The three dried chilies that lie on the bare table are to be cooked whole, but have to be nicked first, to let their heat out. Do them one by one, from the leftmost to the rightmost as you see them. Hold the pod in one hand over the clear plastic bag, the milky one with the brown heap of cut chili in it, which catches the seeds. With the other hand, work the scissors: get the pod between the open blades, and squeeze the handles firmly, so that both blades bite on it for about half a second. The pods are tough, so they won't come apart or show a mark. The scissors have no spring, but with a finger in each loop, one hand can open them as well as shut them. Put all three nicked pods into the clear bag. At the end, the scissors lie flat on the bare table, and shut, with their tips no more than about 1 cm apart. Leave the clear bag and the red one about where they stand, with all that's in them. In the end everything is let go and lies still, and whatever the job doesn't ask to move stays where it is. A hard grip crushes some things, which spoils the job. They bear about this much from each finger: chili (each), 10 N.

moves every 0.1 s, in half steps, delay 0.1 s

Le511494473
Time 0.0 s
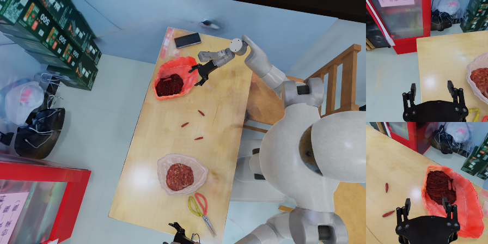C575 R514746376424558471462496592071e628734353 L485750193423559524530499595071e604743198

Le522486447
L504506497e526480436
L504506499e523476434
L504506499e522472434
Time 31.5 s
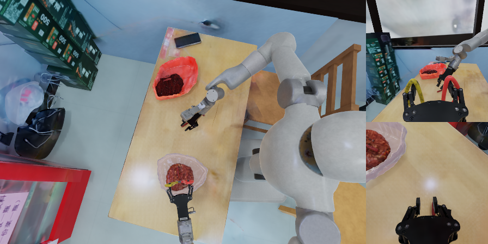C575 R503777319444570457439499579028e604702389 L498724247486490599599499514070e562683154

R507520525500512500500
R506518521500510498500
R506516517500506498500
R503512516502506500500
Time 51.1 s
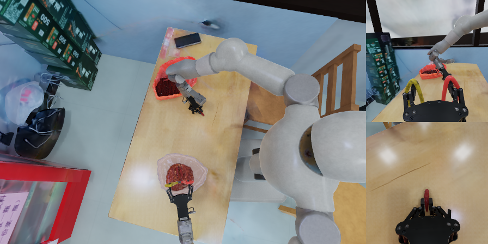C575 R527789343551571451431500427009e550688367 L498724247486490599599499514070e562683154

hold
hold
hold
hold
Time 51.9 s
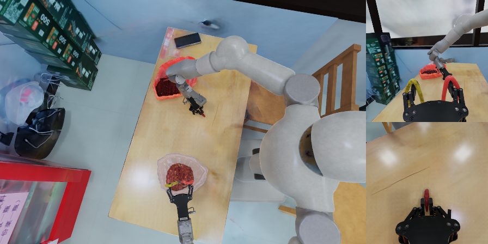C575 R528785340551569449430500429009e550685368 L498724247486490599599499514070e562683154

R465424429494516499500e520466529
R467444427494516499500e516488521
R472462434492516500500
R476472440494514499500
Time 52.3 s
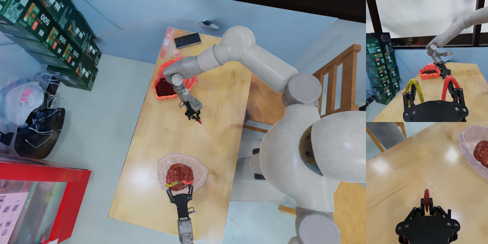C575 R522771327546567441422499438009e552678372 L498724247486490599599499514070e562683154

R471480438494514499500
R468488433493516497500
R470494433493516497500
R474498434493514497500
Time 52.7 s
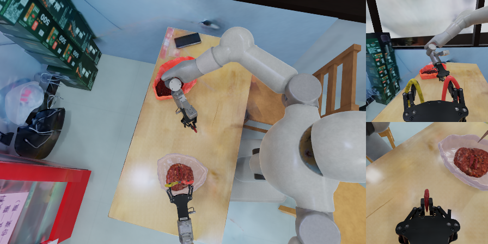C575 R515768314539563433415498448009e551678371 L498724247486490599599499514070e562683154

R474498432493514497500
R472500432493514497500
R472500432493516497500
R472500432493516497500
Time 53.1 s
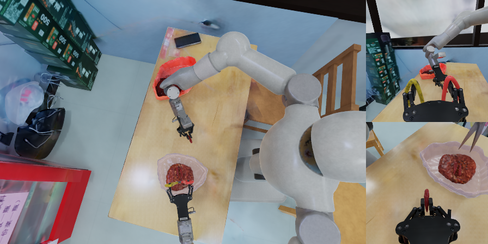C575 R509768300532560426409497458009e548680367 L498724247486490599599499514070e562683154

R474498434493514497500
R474500432493516497500
R472500432493516497500e493522485
R474500434493514495500e495526485
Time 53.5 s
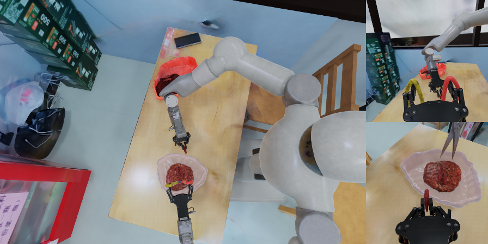C575 R503768287524556420405497469009e546682363 L498724247486490599599499514070e562683154

R478502431495514497500
R482506430495514497500
R488502429493510497500
R492508428496510499500
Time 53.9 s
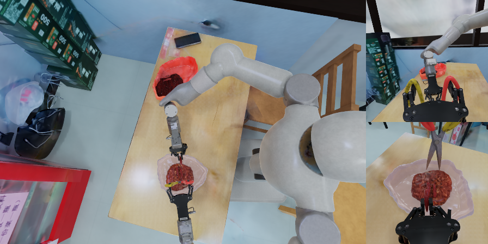C575 R498768273517552416402499479009e544686359 L498724247486490599599499514070e562683154

R492508430498508498500
R500506437495506497500e496526478
R497504454e502524487
R500504467
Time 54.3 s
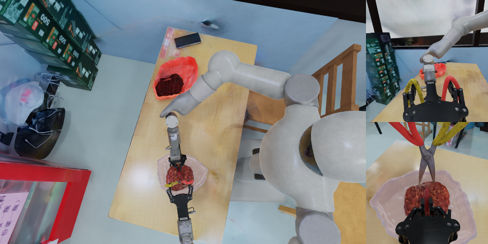C575 R497770260513550414401499485009e542690354 L498724247486490599599499514070e562683154

R502500469
R502498481
R503498483
R500498482
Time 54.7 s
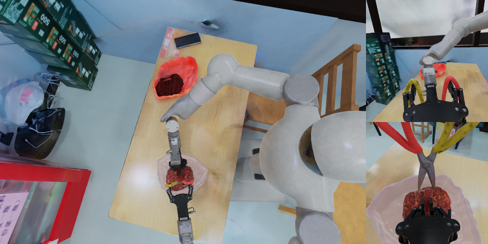C575 R497770256513549414401500485009e542691352 L498724247486490599599499514070e562683154

R502498479
R501498485
R502488487
R502478487
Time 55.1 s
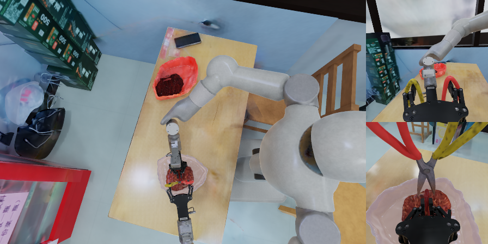C575 R498770252513550414401500485009e541691350 L498724247486490599599499514070e562683154

R498480492
R496490501
R496496503
R496496501
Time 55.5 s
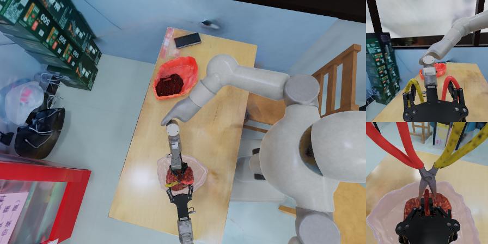C575 R498768251513549414401500485009e541690351 L498724247486490599599499514070e562683154

R496496501
R496496501
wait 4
L500500500500500500460
L500500500500500500460
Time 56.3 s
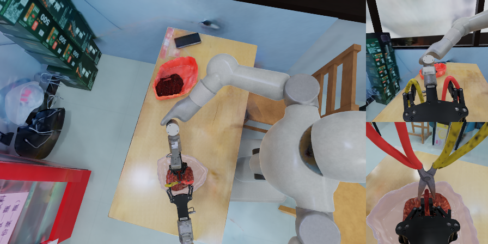C575 R498767251513549414401500485009e541690351 L498724247486490599599499514064e562683154

L500500500500500500460
L500500500500500500460
L500500500500500500460
L500500500500500500460
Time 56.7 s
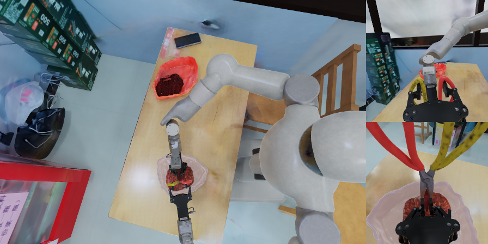C575 R498767251513549414401500485009e541690351 L498724247486490599599499514046e562683154

L500500500500500500460
L500500500500500500460
hold
hold
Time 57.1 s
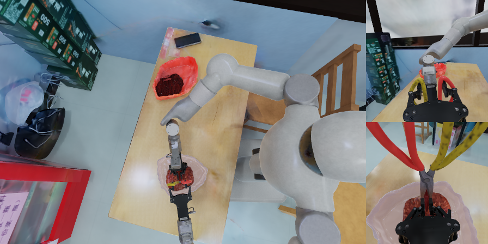C575 R498767251512549414401500485009e541690351 L498724247486490599599499514044e562683154

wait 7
R500500500500500500506
R500500500500500500506
hold
hold
hold
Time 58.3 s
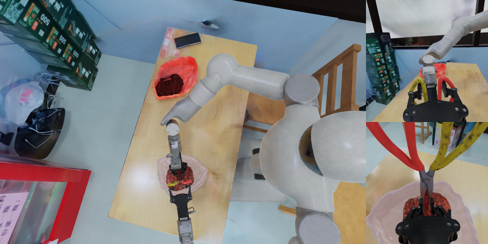C575 R498767251512549414401500485014e541690351 L498724247486490599599499514044e562683154

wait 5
R500500500500500500494
R500500500500500500494
hold
hold
hold
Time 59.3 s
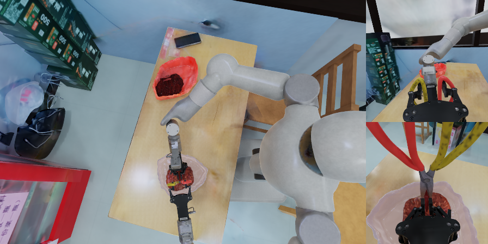C575 R498767251512549414401500485008e541690351 L498724247486490599599499514044e562683154

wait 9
R500502500 L500500500500500500528
R500504500 L500500500500500500528
R502526520515500501500 L500500500500500500523
R505542536525502503500 L500500500500500500507
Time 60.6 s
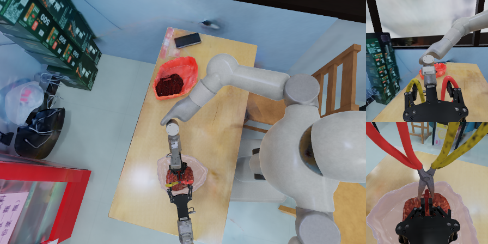C575 R497768252512551415401500486008e541690351 L498724247486490599599499514067e562683154

R505534534521500504500
R511526524515500503500
R516524517513500502500
R519520514510498500500
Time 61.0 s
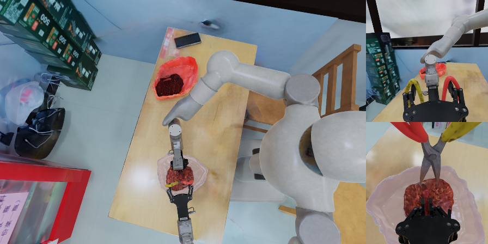C575 R500776258511563423401500486008e541686353 L498724247486490599599499514070e562683154

R515516511511500502500
R512514510509500502500
R510510508e504504507
R505510507504500499500e505506505
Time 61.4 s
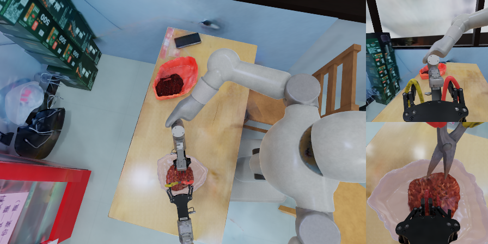C575 R502778260510567427401499486008e541685354 L498724247486490599599499514070e562683154

R509510504504500499500
R511510504504500499500
R507510507504500499500
R507510507506500501500
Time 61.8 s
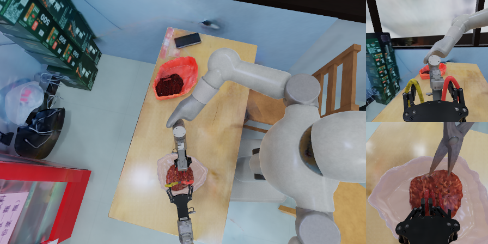C575 R503780261510569429401500486008e542686355 L498724247486490599599499514070e562683154

R505506503
hold
hold
hold
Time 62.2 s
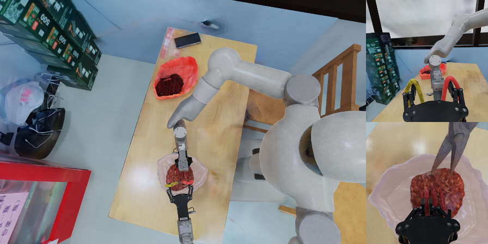C575 R504781261510571430401500486008e542685355 L498724247486490599599499514070e562683154

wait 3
R500498500500500500521 L500500500500500500460
R500494500500500500521 L500500500500500500460
R499484504500500500514 L500500500500500500460
R499476506 L500500500500500500461
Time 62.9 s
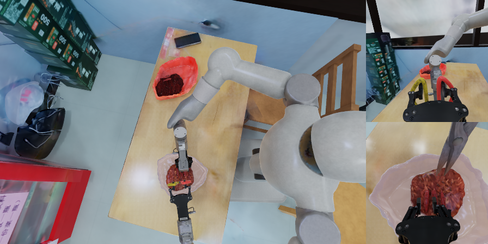C575 R504780261510571430401500486026e542685355 L498724247486490599599499514034e562683154

R498472509 L500500500500500500473
R496470511 L500500500500500500481
R495466517 L507488493485496499481
R495462524 L515476485469494496481
